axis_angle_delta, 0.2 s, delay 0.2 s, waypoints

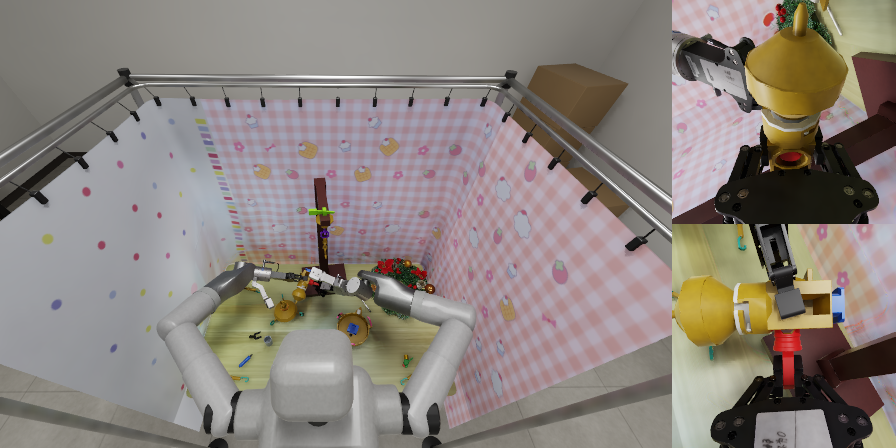R 477 45 180, 43 66 -61, 90 -32 29, 9. L 492 101 199, 2 -97 -24, 37 23 -90, 36. Camera -113 -31 1173, 69 0 -72, 0 -100 1

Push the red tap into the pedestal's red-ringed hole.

right position: 0.4 1.3 0.6; rotation: 0.10 -0.30 0.95 0.8; gripper: 0.0
left position: 0.1 0.0 0.0; rotation: 0.98 -0.08 -0.18 0.5; gripper: 2.4
